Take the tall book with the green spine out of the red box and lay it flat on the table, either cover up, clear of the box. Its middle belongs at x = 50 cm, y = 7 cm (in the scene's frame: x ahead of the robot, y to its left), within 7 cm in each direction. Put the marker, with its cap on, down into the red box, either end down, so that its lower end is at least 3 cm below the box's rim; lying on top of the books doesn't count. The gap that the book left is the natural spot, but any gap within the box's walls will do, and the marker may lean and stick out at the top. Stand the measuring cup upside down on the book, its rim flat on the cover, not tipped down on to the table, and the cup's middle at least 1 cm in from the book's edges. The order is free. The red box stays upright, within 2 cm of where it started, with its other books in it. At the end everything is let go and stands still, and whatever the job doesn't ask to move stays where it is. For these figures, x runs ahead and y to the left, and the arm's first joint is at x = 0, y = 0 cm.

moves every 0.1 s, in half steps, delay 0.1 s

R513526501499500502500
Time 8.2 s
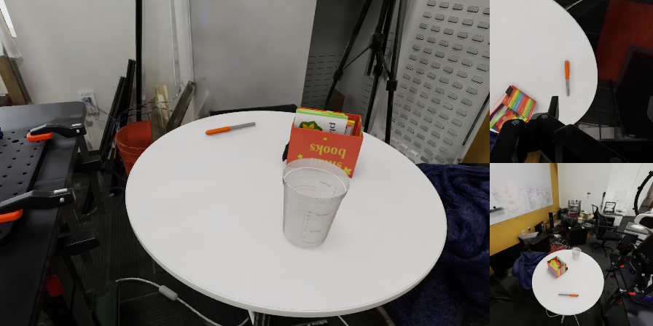C534 R448508413525597506455506589088e352409328

R530550501500500504500
R552590503499498506500
R571620505498498511500
R586644507497496512500
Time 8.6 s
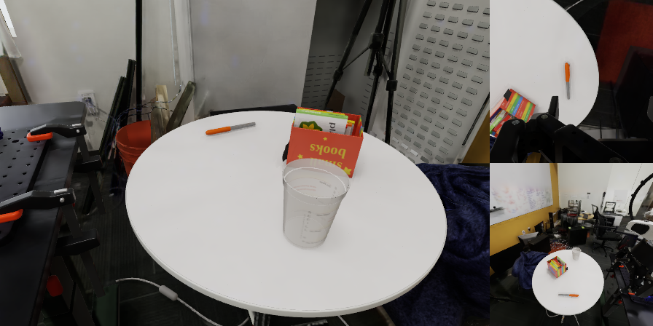C534 R451514412524597506455505589088e357407332

R593658511496494514500
R598664516495494516500
R597664525497494517500
R597664532499496518500
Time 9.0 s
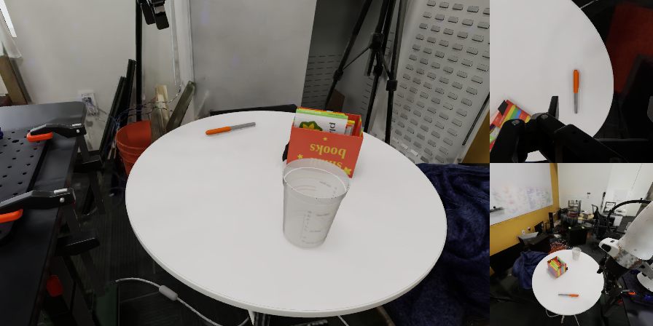C534 R463535410519598504453506588088e381403345

R595662535501498517500
R592656533503500515500
R592648529504500514500
R584632524503500511500
